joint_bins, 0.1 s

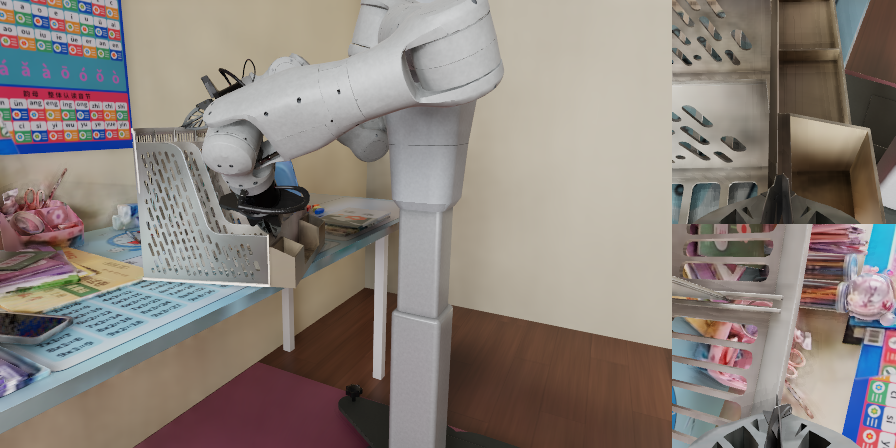R joints -44 -95 28 -97 -71 34 62, 460 263 291, 72 55 -43, 34 27 90, 0. L joints 163 -46 -140 -116 -20 -6 -70, 165 323 99, 25 -63 -73, -93 -37 0, 4. Camera -359 982 306, 49 -84 -22, -86 -51 0

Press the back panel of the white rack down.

127 128 128 128 128 128 127 0 128 128 128 128 128 128 128 0
